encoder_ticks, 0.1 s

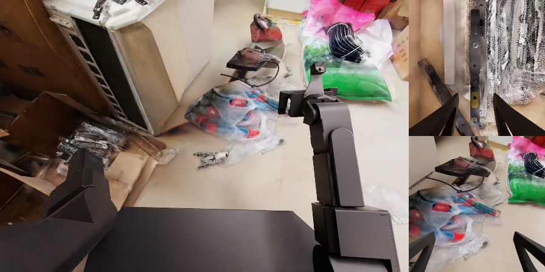R joints -9 10 -1 -100 -2 1 52, 611 -266 384, 84 -8 -53, -1 -99 13, 99. L joints 23 -8 40 36 10 30 -31, 466 485 65, 12 36 -92, 94 -33 -1, 44. Torso joints 307. Base. Camera 220 23 794, 51 -1 -86, 2 -100 2
1945,2158,2042,907,2023,2059,2639,99,2306,1953,2508,2453,2164,2391,1696,44,307,0,0,2048

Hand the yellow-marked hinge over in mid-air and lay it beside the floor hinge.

1945,2158,2042,907,2023,2059,2639,99,2308,1951,2509,2445,2165,2390,1701,44,307,0,0,2048
